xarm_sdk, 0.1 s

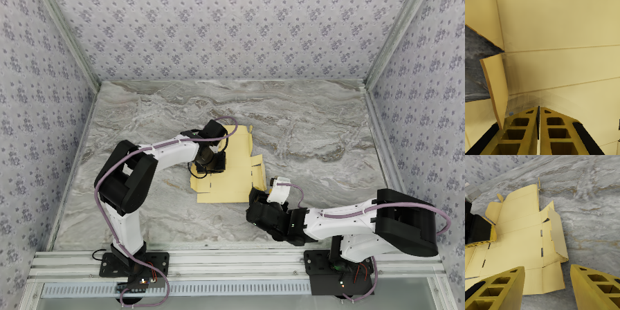R 204 -90 73, 86 15 -49, -3 -94 -34, 45. L 313 61 24, 18 -25 -95, -6 -97 24, 0. Camera -186 15 942, 52 -1 -86, -1 -100 0
right.set_servo_cartesian([203.7, -89.5, 73.5, -145.6, -53.2, -30.7])
right.set_gripper_position(409)
left.set_servo_cartesian([312.9, 61.1, 23.8, 165.8, -11.2, -0.7])
left.set_gripper_position(0)

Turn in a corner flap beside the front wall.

right.set_servo_cartesian([202.7, -89.3, 56.4, -142.5, -52.8, -32.7])
right.set_gripper_position(417)
left.set_servo_cartesian([311.5, 59.3, 14.2, 165.9, -11.4, -0.6])
